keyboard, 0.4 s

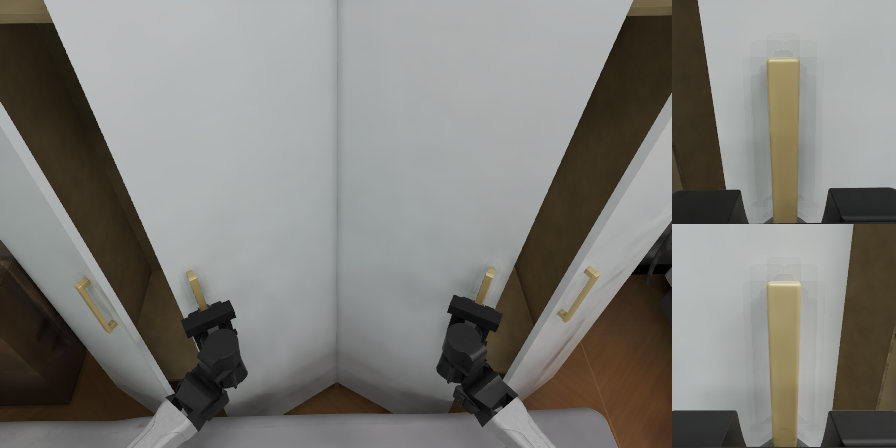R 296 904 563, 46 2 89, 89 0 -46, 13. L -278 907 555, -47 1 88, 88 0 47, 13. Camera 1279, 0 75 66, 100 0 0

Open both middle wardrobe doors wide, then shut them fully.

R> r1 x13 L> x13
